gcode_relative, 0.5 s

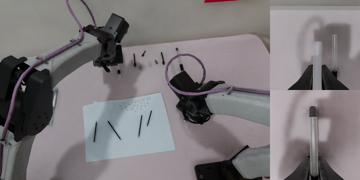R 223 -261 18, 23 -26 -94, -72 -69 2, 11. L 447 25 62, 40 1 -92, 1 -100 0, 11. Camera 2 -5 709, 43 -7 -90, -13 -99 2

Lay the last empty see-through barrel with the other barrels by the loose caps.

T1 G91 G1 X10.2 Y-0.1 Z33.3 A-1.1 B-0.7 C4.1 S0.0
T2 G91 G1 X-3.9 Y2.4 Z-21.7 A0.6 B0.8 C0.1 S0.0
